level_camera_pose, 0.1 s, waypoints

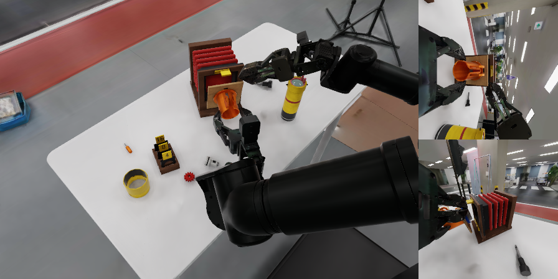R 103 610 762, -83 50 25, 48 87 -14, 0. L 62 686 684, -23 8 97, 97 -1 23, 62. Camera 789, 0 77 63, 100 0 0
R526653440417550525548587486000 L515671421477508597597499523062

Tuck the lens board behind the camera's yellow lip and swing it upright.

R526653441416549524548587487000 L515671423476508597597500524020
